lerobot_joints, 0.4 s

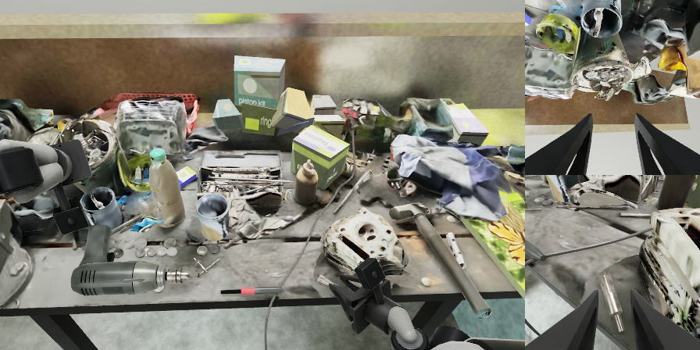R joints -52 81 -99 -122 47 -26 13, 347 -145 28, 75 55 -37, 60 -80 1, 30. L joints 29 99 77 -119 -21 -48 -70, 469 379 256, 67 30 -68, -41 91 0, 39. Camera -28 38 743, 70 -3 -72, -3 -100 1
{"right_j1.pos": -52.3, "right_j2.pos": 80.6, "right_j3.pos": -98.8, "right_j4.pos": -122.1, "right_j5.pos": 47.0, "right_j6.pos": -26.2, "right_j7.pos": 13.2, "right_grip.pos": 33, "left_j1.pos": 28.6, "left_j2.pos": 99.4, "left_j3.pos": 77.3, "left_j4.pos": -118.5, "left_j5.pos": -21.3, "left_j6.pos": -47.6, "left_j7.pos": -69.6, "left_grip.pos": 44}

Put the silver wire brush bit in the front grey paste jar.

{"right_j1.pos": -50.8, "right_j2.pos": 78.8, "right_j3.pos": -98.3, "right_j4.pos": -120.2, "right_j5.pos": 46.6, "right_j6.pos": -26.8, "right_j7.pos": 13.6, "right_grip.pos": 33, "left_j1.pos": 28.6, "left_j2.pos": 99.4, "left_j3.pos": 77.3, "left_j4.pos": -118.5, "left_j5.pos": -21.3, "left_j6.pos": -47.6, "left_j7.pos": -69.6, "left_grip.pos": 45}
